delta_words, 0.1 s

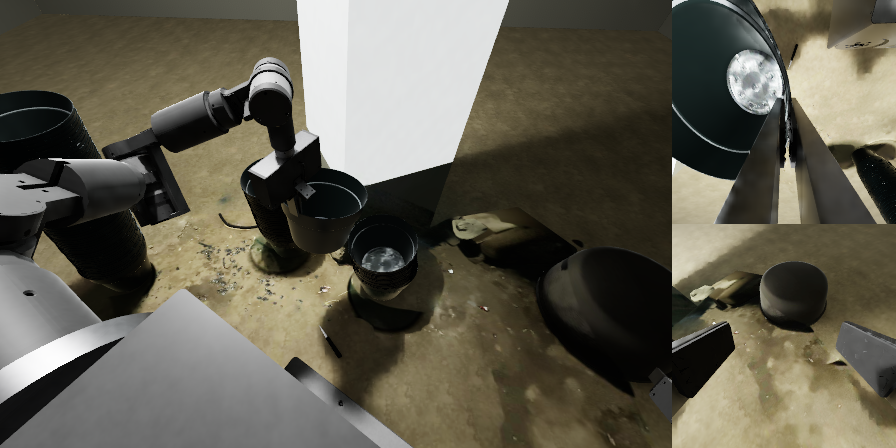R 647 652 145, 44 65 62, 79 4 -61, 86. L -92 534 499, 3 100 0, -59 2 -81, 1. Base. Head 35 50. Camera 1100, 0 76 65, 100 0 0

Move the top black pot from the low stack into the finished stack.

R right 0 L left 45 up 22 away 16 ccw 4 close 1
